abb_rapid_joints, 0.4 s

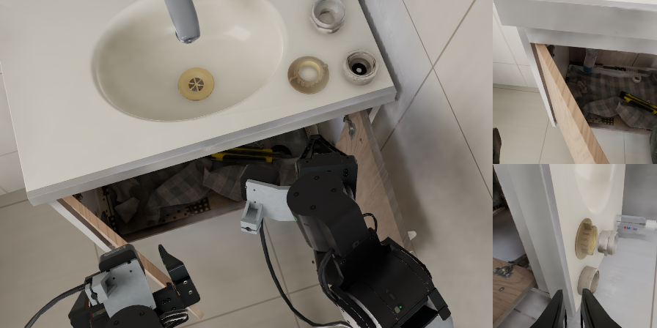R joints 27 64 93 -64 30 -73, 278 -91 517, 86 -12 -49, 49 -4 87, 13. L joints 7 40 74 -66 -4 -4, 189 176 459, 83 17 -53, 21 -98 2, 98. Camera 43 52 1245, 31 -7 -95, -22 -98 0
T_ROB_R: MoveAbsJ [27.3,64.0,93.3,-63.5,29.7,-72.7], vmax, fine, tool0;
T_ROB_R: g_MoveTo 12.8;
T_ROB_L: MoveAbsJ [7.2,39.6,74.0,-66.3,-4.0,-3.6], vmax, fine, tool0;
T_ROB_L: g_MoveTo 98.2;

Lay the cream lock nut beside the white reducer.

T_ROB_R: MoveAbsJ [30.5,62.5,95.3,-66.1,33.2,-71.2], vmax, fine, tool0;
T_ROB_R: g_MoveTo 11.8;
